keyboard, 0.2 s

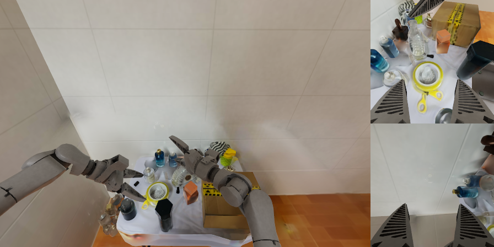R -51 492 531, -65 18 74, 14 98 -11, 119. L -196 624 417, 61 77 20, 31 0 -95, 119. Base. Camera 743, 0 55 84, 100 0 0

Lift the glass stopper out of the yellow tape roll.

R> x1 B 7 1 0.0
